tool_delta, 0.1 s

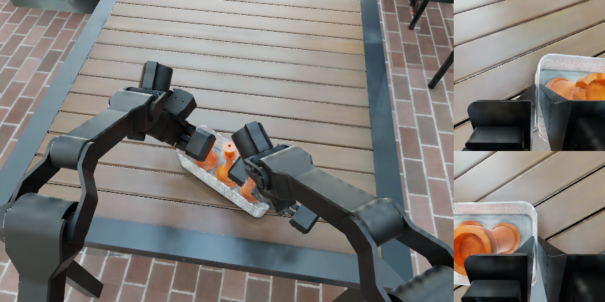R 99 674 332, 14 94 32, 78 10 -62, 1. L -88 673 482, 35 86 36, 82 -10 -57, 2. Camera 728, 0 83 55, 100 0 0

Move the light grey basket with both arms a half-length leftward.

R503499493500500500499 L504500493500501500498
